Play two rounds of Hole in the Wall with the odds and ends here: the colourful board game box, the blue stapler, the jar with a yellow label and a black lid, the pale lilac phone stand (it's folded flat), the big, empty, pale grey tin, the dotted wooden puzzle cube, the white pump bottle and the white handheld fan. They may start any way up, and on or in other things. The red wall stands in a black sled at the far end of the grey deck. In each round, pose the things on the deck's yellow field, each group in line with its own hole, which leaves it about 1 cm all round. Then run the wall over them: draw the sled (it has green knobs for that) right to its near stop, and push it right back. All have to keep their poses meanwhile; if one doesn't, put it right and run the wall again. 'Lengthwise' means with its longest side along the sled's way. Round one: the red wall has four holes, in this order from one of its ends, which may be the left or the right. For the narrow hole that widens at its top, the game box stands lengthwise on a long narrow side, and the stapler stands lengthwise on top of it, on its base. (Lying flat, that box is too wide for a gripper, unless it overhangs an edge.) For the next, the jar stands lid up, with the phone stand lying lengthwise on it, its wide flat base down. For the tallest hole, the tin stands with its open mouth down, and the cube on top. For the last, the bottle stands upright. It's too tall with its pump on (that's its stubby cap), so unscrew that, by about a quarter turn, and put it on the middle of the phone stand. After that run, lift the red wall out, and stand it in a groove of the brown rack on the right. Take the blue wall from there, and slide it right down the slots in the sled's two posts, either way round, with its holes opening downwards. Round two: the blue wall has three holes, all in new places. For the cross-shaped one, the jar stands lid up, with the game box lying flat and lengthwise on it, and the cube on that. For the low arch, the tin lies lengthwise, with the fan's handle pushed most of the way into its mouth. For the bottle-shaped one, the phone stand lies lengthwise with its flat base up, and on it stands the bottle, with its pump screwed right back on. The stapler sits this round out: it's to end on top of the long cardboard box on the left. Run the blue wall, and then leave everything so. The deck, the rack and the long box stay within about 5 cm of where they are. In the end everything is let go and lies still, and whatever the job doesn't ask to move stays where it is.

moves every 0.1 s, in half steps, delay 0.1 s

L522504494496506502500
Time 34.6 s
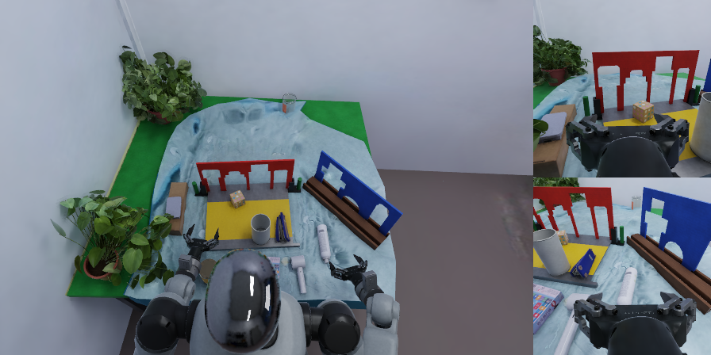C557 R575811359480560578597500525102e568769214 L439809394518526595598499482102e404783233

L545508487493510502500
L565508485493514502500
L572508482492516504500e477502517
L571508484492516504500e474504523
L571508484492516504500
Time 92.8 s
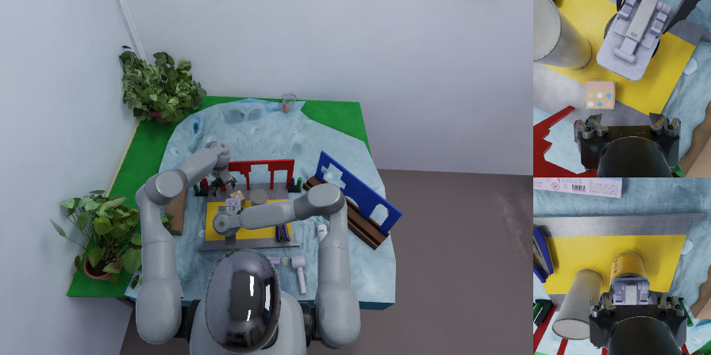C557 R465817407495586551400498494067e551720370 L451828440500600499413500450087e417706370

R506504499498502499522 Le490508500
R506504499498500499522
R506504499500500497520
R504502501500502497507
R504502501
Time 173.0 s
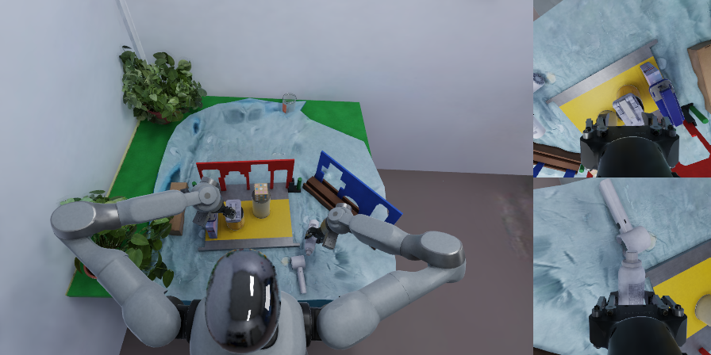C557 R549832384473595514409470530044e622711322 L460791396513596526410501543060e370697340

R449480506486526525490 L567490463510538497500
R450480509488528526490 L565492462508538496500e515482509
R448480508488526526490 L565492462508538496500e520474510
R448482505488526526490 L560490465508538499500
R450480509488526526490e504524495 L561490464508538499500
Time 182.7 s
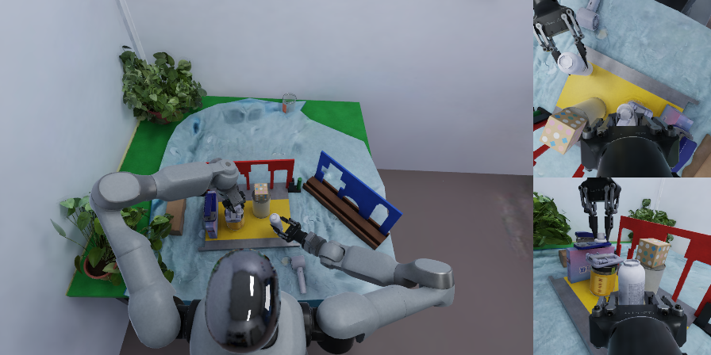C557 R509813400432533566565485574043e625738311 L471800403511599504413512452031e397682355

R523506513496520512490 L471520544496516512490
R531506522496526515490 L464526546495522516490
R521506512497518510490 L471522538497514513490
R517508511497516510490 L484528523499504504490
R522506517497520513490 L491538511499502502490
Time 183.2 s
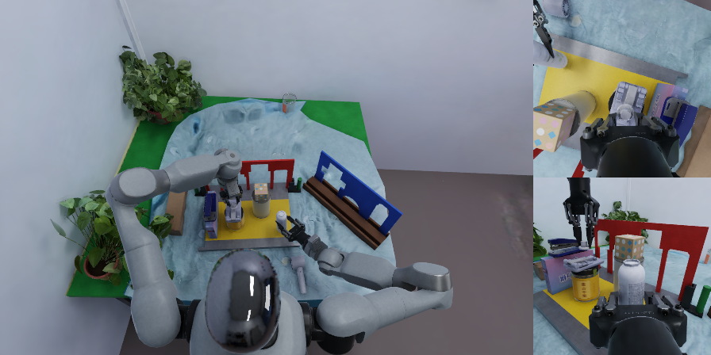C557 R515815403441529575578494563043e624741310 L464805412501600499406501465031e404686360

R517510511497516510490 L492536504
R509518505499508504490 L496520502
R502520504 L498514503
R502522501 L497514500
R502520501 L497512500
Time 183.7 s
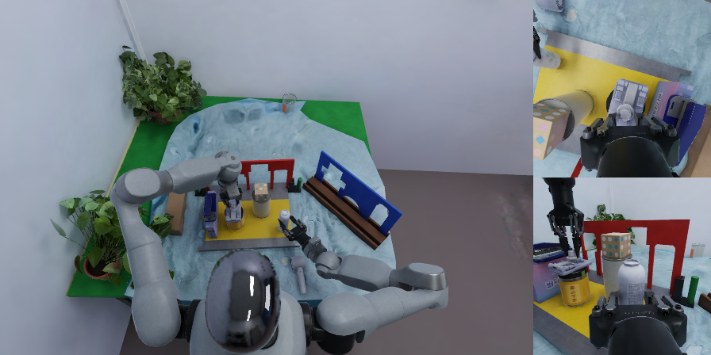C557 R519818406448526581584500554043e623745311 L464811414501600499406500466031e406689362

R501516498499502502490 L497508500
R500514500e496514495 L497506500e496512502
R498514499e498514493 L497504500e494510501
R500514500 L497504500
R498512499 L497504500
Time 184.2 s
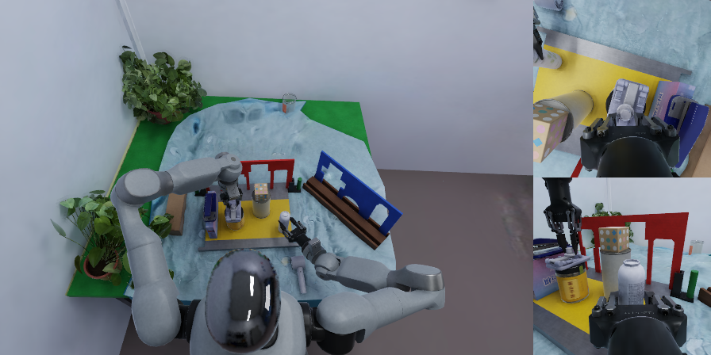C557 R519821406449527582585501553043e622747311 L464812414500600499406500466031e405691363

R498506499 L497504500500500500522
L497504500500500500522
L497504500500500500519
L496504499499500502506
L496502499
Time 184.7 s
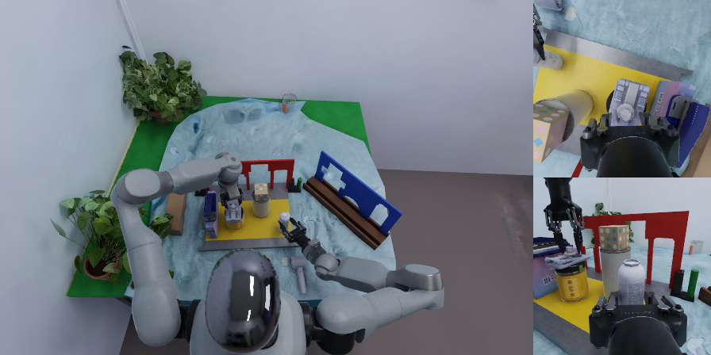C557 R519822406449526582585501553043e622748311 L464812414501600499406500466051e405691363

L496502499
L498502499
R498502499500500500522
R500502500500500500522
R500502500500500500520
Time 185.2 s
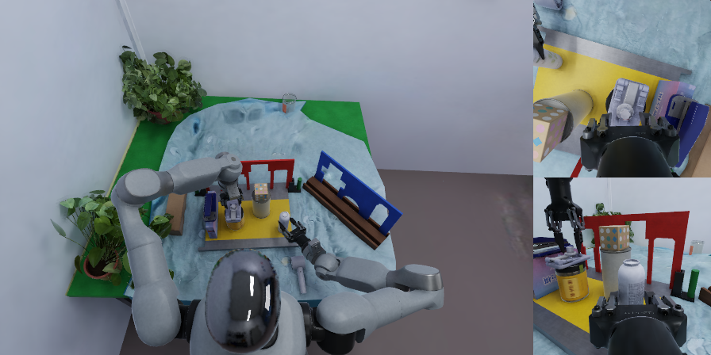C557 R519822406448526582585501553051e622748311 L463812414500600499406500466051e405691363

R502500501500500500507
hold
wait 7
R507494488 L498492499
R514492478 L498482499
R529486459 L502460501
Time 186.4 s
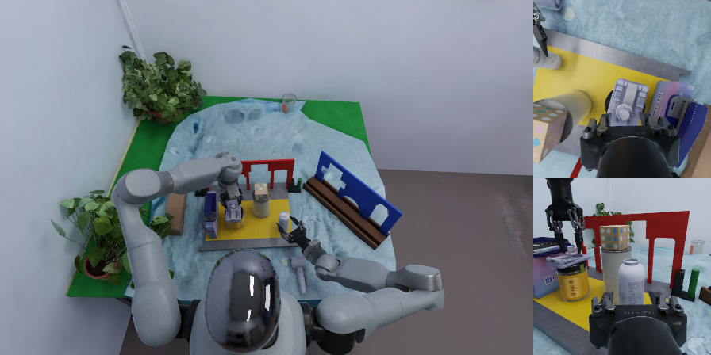C557 R519822405448526582585501553064e622747310 L463812413500600498406499466051e405691363

R536484444 L504442505
R530488452 L505450506
R518512471498500496479 L504444505
R512532484498502493479 L505430504
R513534490496502495485 L507434508
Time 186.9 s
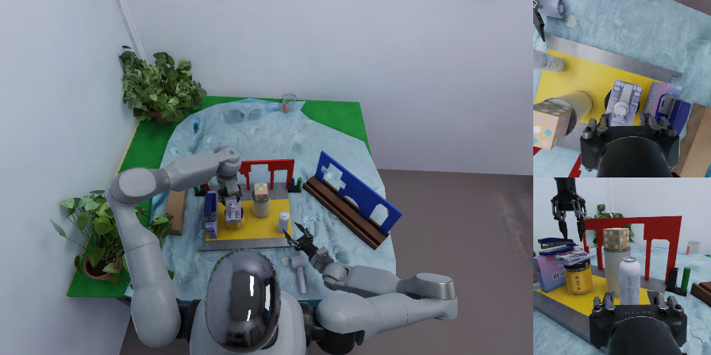C557 R526821396449527582585500553053e626742303 L462802413499600497406498466051e404686360

R519542508490498490500e501506493 L507436508e487480485
R530550523487494485500e501500496 L502428504e486476482
R534534529491496485500 L507436508
R538516542491494485500 L505440509
R540506556487490485500 L502438504
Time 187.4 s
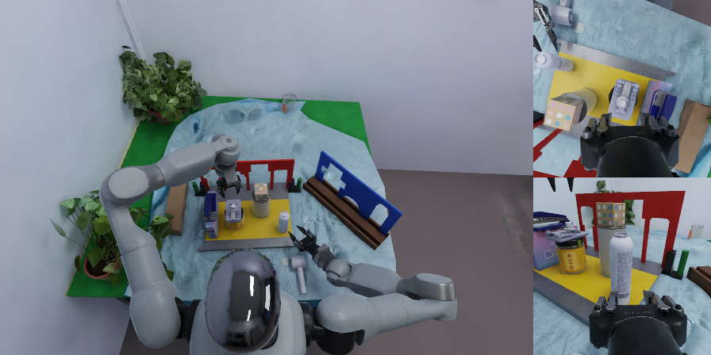C557 R530831398449539576582497557044e626743303 L463787413499600498406499466051e403680357

R547496567488492486500 L504432508
R537492569488492486500 L504458508e509464482
R529492573485492486500 L504482505e515468487
R522486580487492487500 L502492504
R519484580488492486500e485508539 L502492504
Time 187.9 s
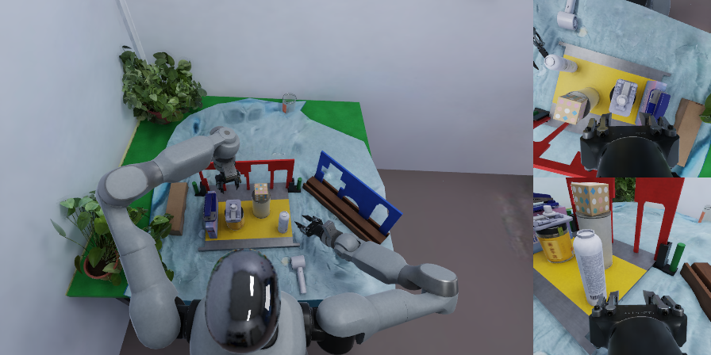C557 R538833411449555566577496564044e626739307 L463779413500600498406499466051e404674354

R519486580488490486500e481512544 L503492502
R519482580487492487500 L503492502e512478491
R522484580485492486500 L505492504e514476488
R519480583487492487500 L502492504
R520480582487492487500 L503494502
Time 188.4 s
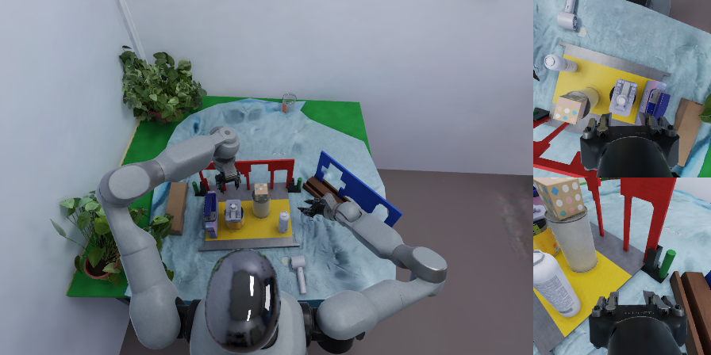C557 R542830428450569553570497571044e621740319 L463778413500600498406499466051e406671353

R522482580485494486500 L503492502
R522482580487494485500 L505492504
R519482573488494486500 L505492504e509484492
R515490549492496491500 L503494502e510482490
R509492540493498492500 L502492504
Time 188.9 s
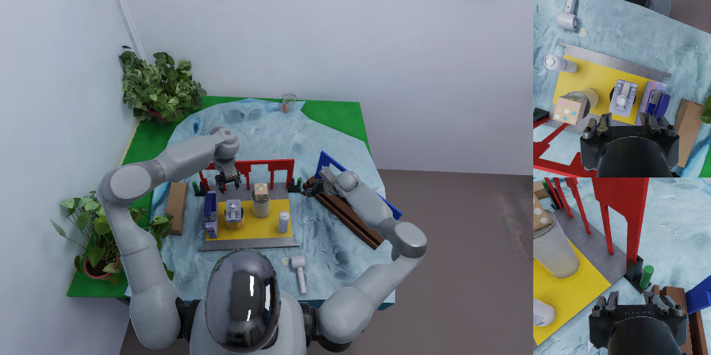C557 R545826447455581539564499577044e609736339 L463779413500600498406499466051e407670352

R504496534493498492500 L503492502
R499490537495498494500 L506492502
R501492531496498495500 L505492504
R503496525496500495500 L503496502
R502496520 L502496501
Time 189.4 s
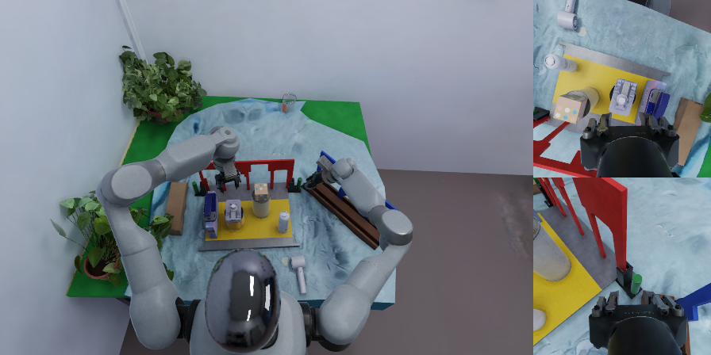C557 R546824454458585533562500578044e601733348 L463778413500600498406499466051e408669352

R501496516498498496500 L502496501
R502498514 L502496501
R499496514498500496500
R500496513e478482518
R500496513498498499500e481482518
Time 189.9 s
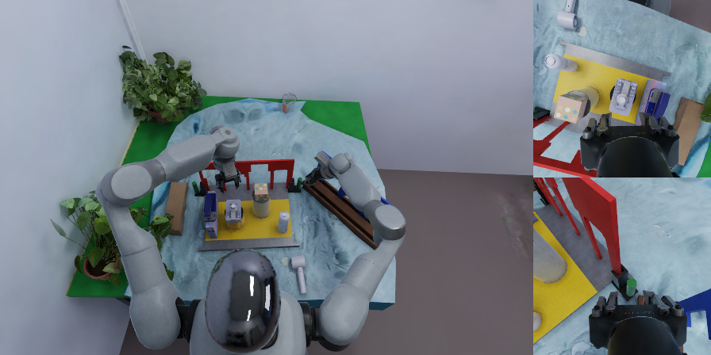C557 R545824457460586531562500579044e596732352 L463778414500600499406499466051e408669352

R505498509
R505500504 Le505492496
Le505492496
hold
hold
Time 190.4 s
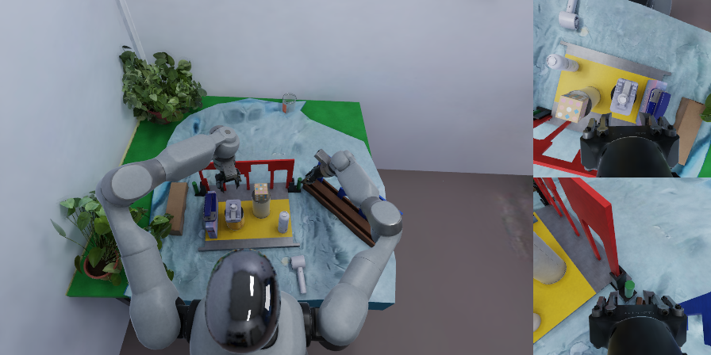C557 R545823459460587531561500579044e593731354 L463777414500600499406500466051e408668351

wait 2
R488526509
R478552518
R475558516
R483546512
R495522509498502499495
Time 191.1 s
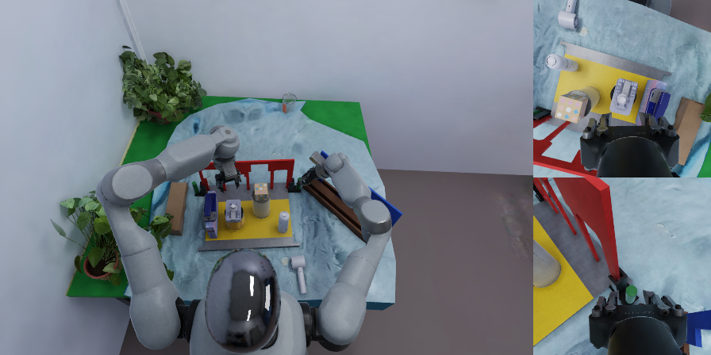C557 R542830461460587530560500580044e588735357 L463778414500600499406500466051e409668351

R499508502498502499495
R500502500500502500492
R500502500500500500492
R503500500500500500492
R503500500500500500492
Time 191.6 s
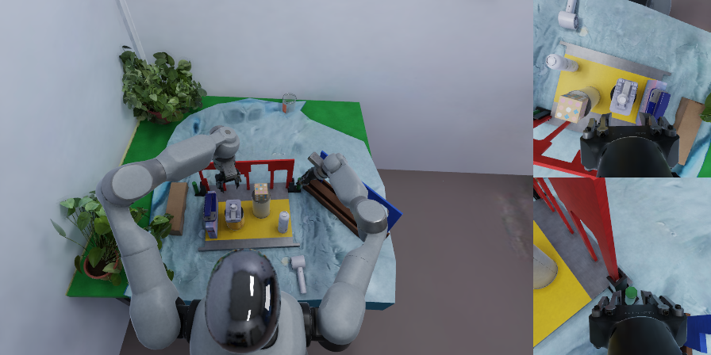C557 R541833462461587530561500579035e586736358 L463778414500600499406500466051e409668351

R500500500500500500492
R502500501500500500492
R502500501500500500492
R502500501500500500492
R500500500502500501492
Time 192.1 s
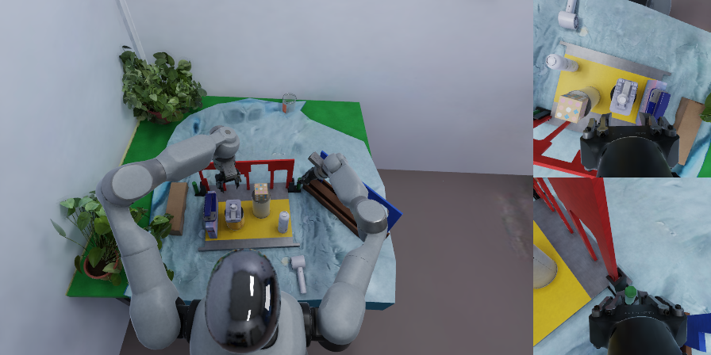C557 R541833462461587530561500579022e586736358 L463778414500600499406500466051e409668351

R502500501502500501492
R502500501500500500495
R502500501500500500495
R503500490500502500506
R503500480
